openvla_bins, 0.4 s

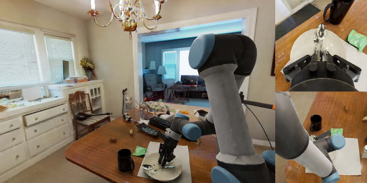R 142 410 780, -41 91 1, -33 -17 93, 26. Camera 595, -3 -98 -19

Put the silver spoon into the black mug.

128 127 128 129 128 128 1
